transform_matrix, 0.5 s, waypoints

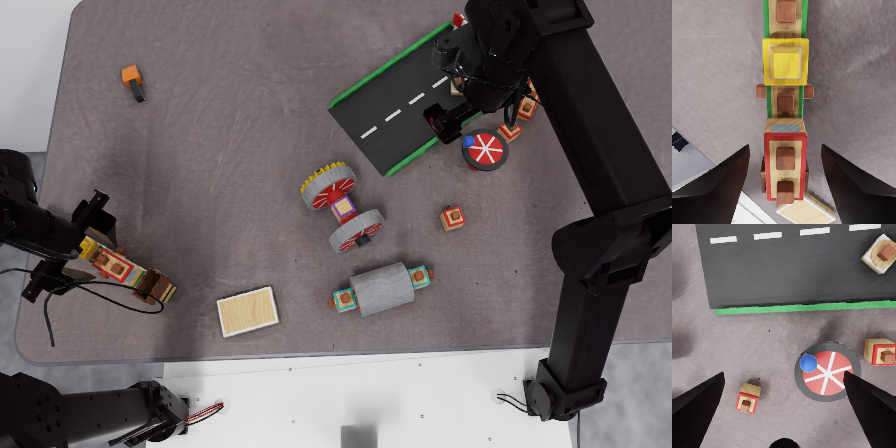R 429 -192 149, 6 7 -100, 51 -86 -3, 91. L 241 391 105, -6 -10 -99, 86 -51 0, 54. Camera 76 32 765, 30 -1 -95, -5 -100 0
right matrix: 0.859 0.508 0.063 0.429 0.504 -0.861 0.069 -0.192 0.090 -0.028 -0.996 0.149; gripper: 0.091
left matrix: 0.509 0.859 -0.058 0.241 0.853 -0.513 -0.102 0.391 -0.117 0.002 -0.993 0.105; gripper: 0.054

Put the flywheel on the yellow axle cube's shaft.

right matrix: 0.942 0.335 0.008 0.426 0.335 -0.942 -0.002 -0.258 0.007 0.005 -1.000 0.107; gripper: 0.092
left matrix: 0.511 0.858 -0.058 0.241 0.852 -0.514 -0.102 0.392 -0.117 0.002 -0.993 0.105
